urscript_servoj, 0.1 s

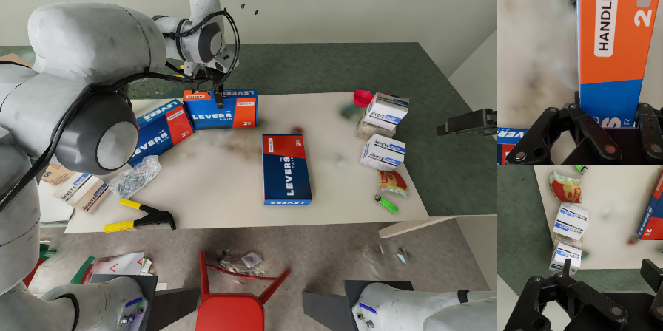R joints 10 -65 -17 -161 -17 124 3, 346 -434 374, 45 -1 -89, -1 100 -1, 88. L joints -28 45 11 -72 -10 115 70, 693 126 131, -4 -1 -100, 100 7 -4, 57. Camera 71 0 702, 50 1 -87, 2 -100 -1
servoj([0.1732, -1.1310, -0.2914, -2.8073, -0.3053, 2.1601, 0.0607]) # right
rq_move(1) # right
servoj([-0.4841, 0.7853, 0.1962, -1.2591, -0.1737, 1.9990, 1.2144]) # left
rq_move(91) # left

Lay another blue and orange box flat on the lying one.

servoj([-0.5050, 0.7970, 0.1836, -1.0837, -0.1801, 1.7940, 1.0774]) # left
rq_move(206) # left
